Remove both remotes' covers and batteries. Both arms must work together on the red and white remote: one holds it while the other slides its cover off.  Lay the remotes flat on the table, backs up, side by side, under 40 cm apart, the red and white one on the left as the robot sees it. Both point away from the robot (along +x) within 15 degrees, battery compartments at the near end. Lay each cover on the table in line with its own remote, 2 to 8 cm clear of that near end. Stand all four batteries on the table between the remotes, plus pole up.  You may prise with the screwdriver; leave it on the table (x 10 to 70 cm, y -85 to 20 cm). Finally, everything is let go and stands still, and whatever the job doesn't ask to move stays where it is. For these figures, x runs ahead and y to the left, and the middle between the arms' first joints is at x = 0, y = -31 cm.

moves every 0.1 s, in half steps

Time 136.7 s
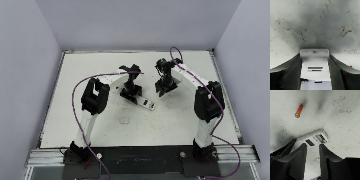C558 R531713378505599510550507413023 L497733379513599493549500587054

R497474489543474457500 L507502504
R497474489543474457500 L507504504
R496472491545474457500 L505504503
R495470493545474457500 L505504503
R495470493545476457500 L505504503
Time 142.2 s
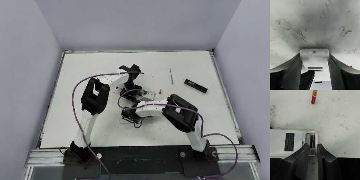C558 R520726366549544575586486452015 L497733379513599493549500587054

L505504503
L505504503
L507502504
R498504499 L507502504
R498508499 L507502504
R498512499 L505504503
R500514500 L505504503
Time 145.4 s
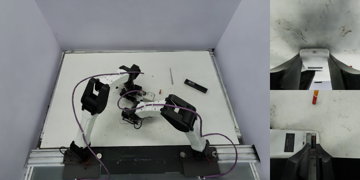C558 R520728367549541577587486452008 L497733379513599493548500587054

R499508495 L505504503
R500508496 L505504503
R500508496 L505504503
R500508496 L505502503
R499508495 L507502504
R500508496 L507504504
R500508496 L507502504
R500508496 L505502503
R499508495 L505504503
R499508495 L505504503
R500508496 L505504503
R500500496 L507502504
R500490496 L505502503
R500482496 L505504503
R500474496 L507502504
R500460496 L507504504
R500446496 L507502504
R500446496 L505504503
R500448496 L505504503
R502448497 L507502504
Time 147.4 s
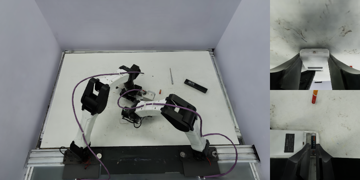C558 R520727367550544575586486451008 L497733379513599493549500587054

R502448497 L505504503
R502448497 L507504504
R502448497 L507504504
R504450498 L507504504
R504452498 L507504504
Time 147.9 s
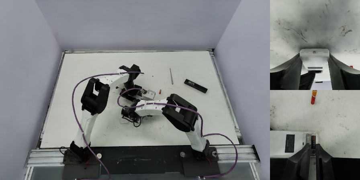C558 R521724366550545574586486451008 L497733379513599493549500587054

R503462499 L507504504
R495484504 L507504504
R492504507 L507504504
R493510505 L507502504
R493510505 L507504504
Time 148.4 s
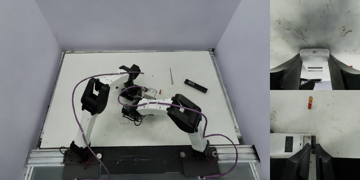C558 R522720366550545574586485451008 L497733379513599493549500587054

R493510505 L507504504
R494510506 L507502504
R497510505 L507504504
R500508504 L507504504
R503508502 L507504504
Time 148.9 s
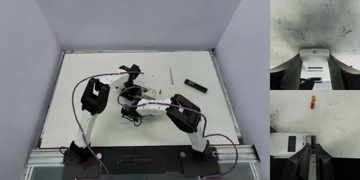C558 R520721366549544575586487451008 L497733379513599493549500587054

R503504502 L507504504
L507504504
R504500500 L507502504
R504502498 L507504504
R504502498 L507504504
R504502498 L507502504
R504502498 L507504504
R504502498 L507504504
R504502498 L507504504
R504502498 L507504504
R507476499494502503500 L507504504
R512448500492504507500 L507504504
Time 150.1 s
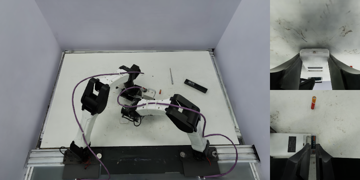C558 R520721366550543575586486451008 L497733379513599493549500587054

R519440504483508518500 L507502504
R523434508476514535500 L507502504
R523434513472518549500 L507504504
R520442514468520553500 L507504504
R510460510467518555500 L507504504
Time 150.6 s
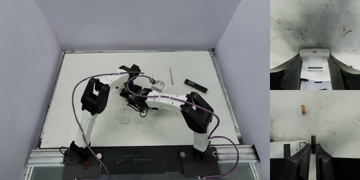C558 R528712368549559564583490445008 L497733379513599493549500587054

R502474508464516555500 L507504504
R498482508464516555500 L507502504
R494480510466516559500 L507502504
R490476513468516560500 L503478506501500498490
R488474514470516561500 L499454506501502498490
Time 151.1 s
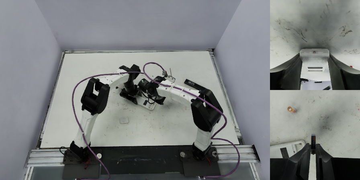C558 R534714370542581542576494435008 L497733379512599493549500587054

R486472517472516562500 L484448512501518498490
R484470516472514562500 L470446517501534498490
R484468516473514560500 L465448521501550494490
R484468516473514560500 L466452520501558489490
R484470516473516560500 L471454515501564487490
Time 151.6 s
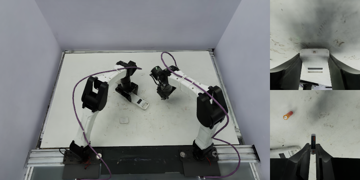C558 R538714373523595521567501426008 L488732383504599490563506577054

R485474514471516559500 L475452511502566485490
R485480514467516557500 L478452515503568483490
R485484514467514557500 L478450515504568481490
R485488514467514557500 L478450518502568480490
R486488513467516557500 L479450520502568480490
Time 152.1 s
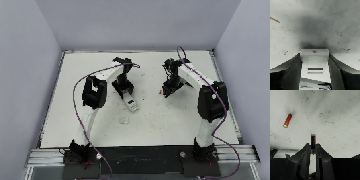C558 R541714377500600501556501417008 L477732386498599487586508550054

R487488515469516558500 L479452520502566480490
R488492516472518558500 L480452519503566479490
R488494516472518558500 L484466516503560479490
R489492519472520558500 L493480517503552479490
R483482518482514547500 L507494516503538479490
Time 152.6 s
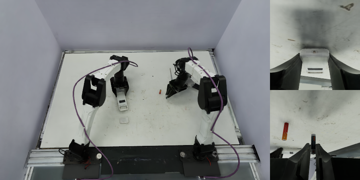C558 R545720379476595482546495411008 L469732388495599486598508519054

R478472515493508537500 L518506513505524480490
R473482510500504528500 L523506513504514481490
R471496511503502523500 L524506511504508481490
R475500511504504521500 L523504508503506483490
R478512510503504520500 L523504508503504483490
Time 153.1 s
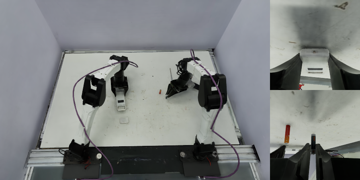C558 R545721379470593480544495410008 L469732389495599486599507512054

R480518507501504519500 L523504508503504483490
R479518509502504517500 L523504508503502483490
R481516510502504517500 L523504508503502483490
R480510511504504518500 L523504508503502483490
R480508511504504518500 L523504508502502485490
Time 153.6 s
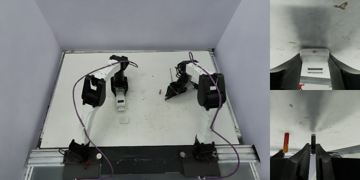C558 R545727379469593480544495410008 L469732389495599486599506512054

R481504510502504517500 L523504508502502485490
R482504508502504517500 L523504508502502485490
R482504508502504517500 L523504508502502485490
R484504507503504515500 L523504508502502485490
R485504505501504514500 L523504508502502485490
